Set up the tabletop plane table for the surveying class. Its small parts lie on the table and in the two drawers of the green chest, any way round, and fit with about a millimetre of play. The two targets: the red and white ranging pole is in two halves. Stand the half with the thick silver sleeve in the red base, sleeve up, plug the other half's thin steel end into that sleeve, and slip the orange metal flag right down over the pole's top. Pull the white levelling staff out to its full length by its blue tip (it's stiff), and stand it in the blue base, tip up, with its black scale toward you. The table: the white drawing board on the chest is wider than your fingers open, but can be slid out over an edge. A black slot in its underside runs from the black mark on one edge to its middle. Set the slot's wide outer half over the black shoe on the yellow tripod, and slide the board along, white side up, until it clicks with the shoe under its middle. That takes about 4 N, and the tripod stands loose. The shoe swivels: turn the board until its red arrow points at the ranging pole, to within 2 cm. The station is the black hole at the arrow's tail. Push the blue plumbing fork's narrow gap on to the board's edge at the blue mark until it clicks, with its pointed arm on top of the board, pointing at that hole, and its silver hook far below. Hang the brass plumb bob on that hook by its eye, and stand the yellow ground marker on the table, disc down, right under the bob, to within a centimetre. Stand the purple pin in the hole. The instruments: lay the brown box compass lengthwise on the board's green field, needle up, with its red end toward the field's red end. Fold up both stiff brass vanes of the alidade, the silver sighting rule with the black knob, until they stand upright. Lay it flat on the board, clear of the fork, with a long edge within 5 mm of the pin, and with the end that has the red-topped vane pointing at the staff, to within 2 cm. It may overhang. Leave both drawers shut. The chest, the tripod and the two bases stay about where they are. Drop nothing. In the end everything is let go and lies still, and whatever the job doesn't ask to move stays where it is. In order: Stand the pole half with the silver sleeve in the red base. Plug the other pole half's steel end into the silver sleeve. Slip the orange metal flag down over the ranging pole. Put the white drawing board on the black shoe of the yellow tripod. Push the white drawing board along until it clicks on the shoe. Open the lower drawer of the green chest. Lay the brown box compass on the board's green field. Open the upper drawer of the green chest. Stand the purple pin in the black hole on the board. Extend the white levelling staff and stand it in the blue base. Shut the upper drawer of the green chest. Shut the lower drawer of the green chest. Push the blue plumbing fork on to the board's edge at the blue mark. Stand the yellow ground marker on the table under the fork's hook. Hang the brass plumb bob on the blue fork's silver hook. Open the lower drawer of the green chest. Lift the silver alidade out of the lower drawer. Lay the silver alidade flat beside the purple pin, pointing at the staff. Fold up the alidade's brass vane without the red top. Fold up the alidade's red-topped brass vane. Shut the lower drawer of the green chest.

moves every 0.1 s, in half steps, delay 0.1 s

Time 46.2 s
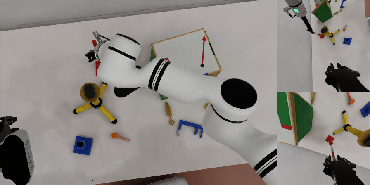C575 R471692337472586542416499445032e541613278 L424677280496585553508553416022e396583201

R509470487
R514464485
R520476480502494502500
R529490477504490504500
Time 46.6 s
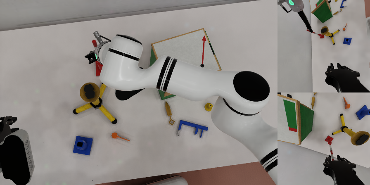C575 R473686333470586542417499444032e548613281 L424677280496585553508553416022e396583201

R540516468505484509500
R542534464507478513500
R535534469503484510500
R530532467505484513500e579530494
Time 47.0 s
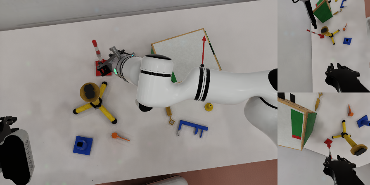C575 R480691326460582540425496434032e565620283 L424677280496585553508553416022e396583201

R523534456509478515500e586536485
R528536461505484511500
R522532458507486511500
R515536447509482513500
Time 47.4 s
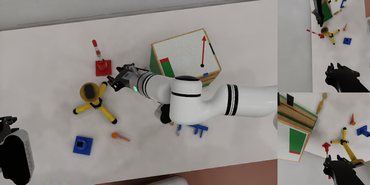C575 R484697318447575539436495423032e579627279 L424677280496585553508553416022e396583201

R516538445505482513500
R513536449507484513500
R510536445509484513500
R508538439507484513500
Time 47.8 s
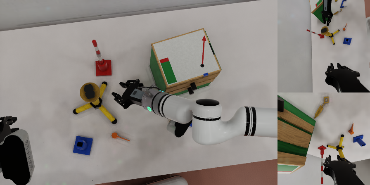C575 R487705306436568536447495415032e590636270 L424677280496585553508553416022e396583201

R502534438507484513500
R500536438509486513500
R500536440507488511500
R498536438505488511500
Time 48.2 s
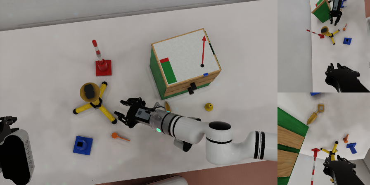C575 R487712294427560532457497410032e597644257 L424677280496585553508553416022e396583201

R496530445507490511500
R497526451505492509500
R496520461503494506500
R496512476502496504500
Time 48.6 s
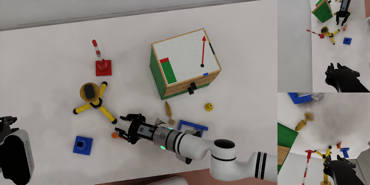C575 R487717285422555530464499407032e598649247 L424677280496585553508553416022e396583201

R496510479502496504500
R496510479502496504500
R498510484502498504500
R495506485
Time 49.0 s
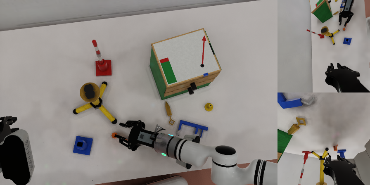C575 R486719281420552528466499406032e598651242 L424677280496585553508553416022e396583201

R495506487502498502500
R495504487
R499506490502498502500
R497504492
